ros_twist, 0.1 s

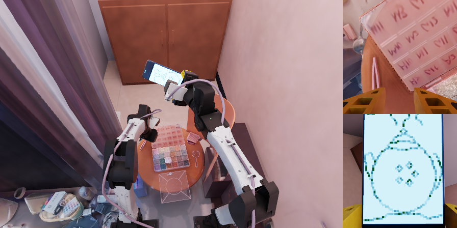R 442 -41 431, 93 36 -10, 25 -40 88, 75. L 422 114 80, 27 -12 -95, -44 -90 -2, 27. Camera -111 17 894, 65 -3 -76, -6 -100 -2

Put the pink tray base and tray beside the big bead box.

right_twist: {linear: {x: 0.000, y: 0.000, z: 0.000}, angular: {x: 0.00, y: 0.00, z: 0.00}}
right_gripper: {position: 0.034}
left_twist: {linear: {x: -0.023, y: -0.146, z: 0.007}, angular: {x: -0.05, y: -0.19, z: 0.12}}
left_gripper: {position: 0.032}
